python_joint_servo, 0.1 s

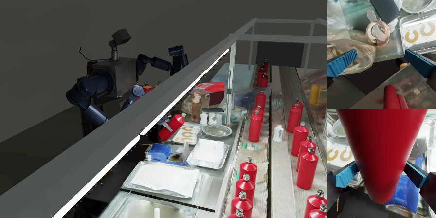R joints 126 -113 44 106 -8 -110 -146, 434 -122 168, 60 25 -76, 28 -96 -10, 76. L joints -151 -49 137 -125 -68 116 -53, 408 431 266, 25 2 -97, -21 -98 -7, 92. Camera 950 -1677 881, -32 88 -34, 94 34 0
right.servo_j([2.192, -1.967, 0.768, 1.847, -0.137, -1.914, -2.555])
right.gripper.move(0.076)
left.servo_j([-2.631, -0.855, 2.389, -2.176, -1.179, 2.030, -0.930])
left.gripper.move(0.092)

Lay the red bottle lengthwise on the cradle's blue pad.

right.servo_j([2.318, -1.991, 0.811, 1.781, -0.004, -2.069, -2.467])
right.gripper.move(0.056)
left.servo_j([-2.650, -0.873, 2.407, -2.144, -1.173, 2.033, -0.777])
